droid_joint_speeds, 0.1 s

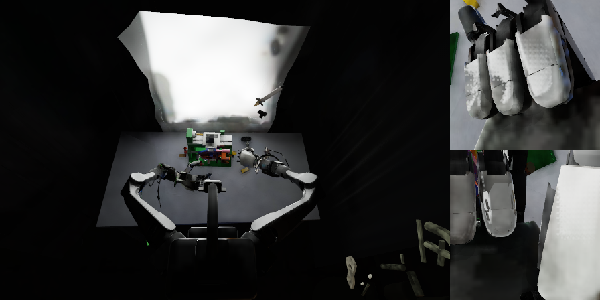R joints -49 -56 74 -47 40 -87, 506 -210 89, 40 -8 -91, -26 -97 -3, 32, tips 39 103 69, 43 44 75, 26 76 4, 40 74 -8, 53 73 -26. L joints 51 -82 100 -98 71 -5, 395 60 123, 70 -70 16, -48 -62 -62, 74, tips 32 -124 74, 33 -25 77, 20 -73 12, 33 -72 -2, 47 -71 -16. Camera -172 -18 1301, 51 -3 -86, -1 -100 2

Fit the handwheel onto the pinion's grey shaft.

[0.03, -0.26, 0.44, -0.22, 0.07, 0.06, 0.70, 0.000, 0.000, 0.000, 0.000, 0.000, 0.000, 0.000, 0.000, 0.000, 0.000, 0.000, 0.000, 0.000, 0.000, 0.000, -0.01, 0.02, 0.03, 0.08, -0.03, 0.12, 0.02, -0.004, -0.017, -0.001, -0.004, 0.015, 0.001, 0.000, 0.000, 0.000, 0.000, 0.000, 0.000, 0.000, 0.000, 0.000]
